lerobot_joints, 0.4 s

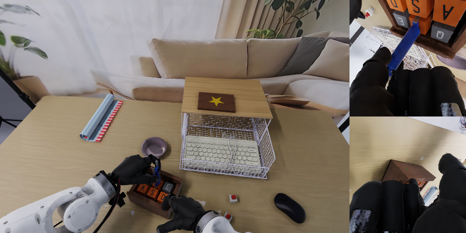R joints -114 -65 61 -124 -44 22 23, 268 7 96, -13 87 -48, -90 9 42, 57, tips -15 -110 213, 0 -179 209, -20 -127 106, -7 -125 94, 13 -116 90. L joints 74 -38 -30 -103 14 0 19, 398 39 141, -8 -92 -39, 100 -8 -1, 17, tips -12 140 204, 4 160 197, -19 130 106, -5 129 94, 12 123 88. Camera 93 -24 719, 70 1 -72, 1 -100 -1
{"right_j1.pos": -113.5, "right_j2.pos": -64.7, "right_j3.pos": 60.6, "right_j4.pos": -123.8, "right_j5.pos": -44.3, "right_j6.pos": 21.7, "right_j7.pos": 23.0, "right_grip.pos": 59, "right_thumb_x.pos": -15.3, "right_thumb_y.pos": -109.9, "right_thumb_z.pos": 213.0, "right_index_x.pos": -0.2, "right_index_y.pos": -179.4, "right_index_z.pos": 208.5, "right_middle_x.pos": -20.3, "right_middle_y.pos": -127.4, "right_middle_z.pos": 106.3, "right_ring_x.pos": -6.6, "right_ring_y.pos": -125.2, "right_ring_z.pos": 94.4, "right_little_x.pos": 13.5, "right_little_y.pos": -116.0, "right_little_z.pos": 89.8, "left_j1.pos": 73.9, "left_j2.pos": -37.8, "left_j3.pos": -30.1, "left_j4.pos": -103.0, "left_j5.pos": 14.1, "left_j6.pos": -0.5, "left_j7.pos": 18.8, "left_grip.pos": 18, "left_thumb_x.pos": -11.7, "left_thumb_y.pos": 140.2, "left_thumb_z.pos": 204.5, "left_index_x.pos": 4.4, "left_index_y.pos": 159.5, "left_index_z.pos": 196.7, "left_middle_x.pos": -19.2, "left_middle_y.pos": 130.0, "left_middle_z.pos": 105.5, "left_ring_x.pos": -4.6, "left_ring_y.pos": 128.6, "left_ring_z.pos": 94.2, "left_little_x.pos": 12.0, "left_little_y.pos": 122.7, "left_little_z.pos": 87.7}

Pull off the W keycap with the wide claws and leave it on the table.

{"right_j1.pos": -113.5, "right_j2.pos": -64.6, "right_j3.pos": 60.6, "right_j4.pos": -123.4, "right_j5.pos": -44.3, "right_j6.pos": 21.9, "right_j7.pos": 23.2, "right_grip.pos": 61, "right_thumb_x.pos": -15.2, "right_thumb_y.pos": -109.9, "right_thumb_z.pos": 213.0, "right_index_x.pos": -0.2, "right_index_y.pos": -179.3, "right_index_z.pos": 208.5, "right_middle_x.pos": -20.3, "right_middle_y.pos": -127.4, "right_middle_z.pos": 106.3, "right_ring_x.pos": -6.7, "right_ring_y.pos": -125.3, "right_ring_z.pos": 94.4, "right_little_x.pos": 13.5, "right_little_y.pos": -116.0, "right_little_z.pos": 89.8, "left_j1.pos": 73.8, "left_j2.pos": -37.2, "left_j3.pos": -30.5, "left_j4.pos": -104.1, "left_j5.pos": 13.6, "left_j6.pos": 0.2, "left_j7.pos": 18.3, "left_grip.pos": 0, "left_thumb_x.pos": -11.9, "left_thumb_y.pos": 140.3, "left_thumb_z.pos": 204.5, "left_index_x.pos": 4.3, "left_index_y.pos": 159.7, "left_index_z.pos": 196.8, "left_middle_x.pos": -19.2, "left_middle_y.pos": 130.0, "left_middle_z.pos": 105.5, "left_ring_x.pos": -4.6, "left_ring_y.pos": 128.6, "left_ring_z.pos": 94.2, "left_little_x.pos": 12.0, "left_little_y.pos": 122.7, "left_little_z.pos": 87.7}
